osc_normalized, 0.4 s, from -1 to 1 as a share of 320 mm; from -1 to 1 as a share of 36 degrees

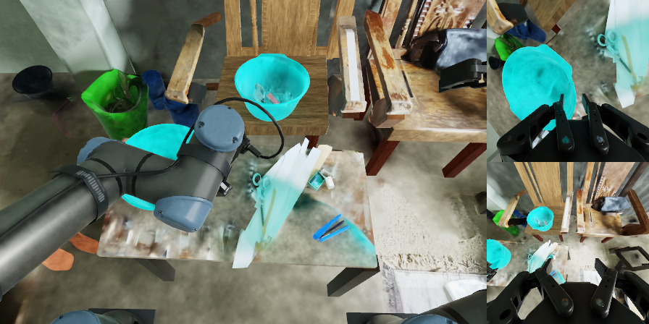R 379 -360 443, 50 2 -87, 1 -100 -1, 87. L 347 119 156, 17 25 -95, -56 -77 -30, 40. Camera 2 -11 847, 50 3 -86, 2 -100 -3

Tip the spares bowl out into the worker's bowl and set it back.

[0.000, 0.000, 0.000, 0.000, 0.000, 0.000, -1.00, -0.016, -0.027, 0.116, 0.000, 0.000, 0.000, 0.10]
